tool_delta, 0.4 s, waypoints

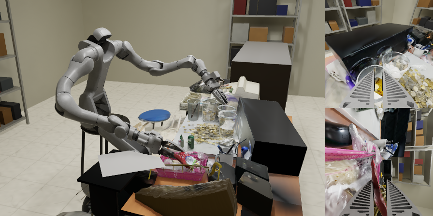R 96 762 1387, 92 29 -27, 28 -96 -8, 35. L 418 651 1903, 49 61 -63, -79 0 -61, 21. Camera 840, 0 34 94, 100 0 0

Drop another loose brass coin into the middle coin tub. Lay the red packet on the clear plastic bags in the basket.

R503513431501499500501 L507506419499499500500
